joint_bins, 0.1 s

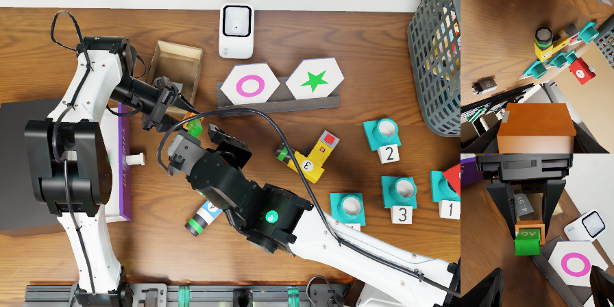R joints 59 83 60 -12 30 -22, 281 67 232, 79 36 -50, 61 -53 59, 58. L joints -1 124 100 -85 58 -25, 360 103 156, -19 -84 -51, 64 -50 59, 38. Camera 26 34 900, 33 -2 -94, 0 -100 2

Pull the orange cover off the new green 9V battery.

128 128 128 128 128 128 152 128 128 128 128 128 128 0
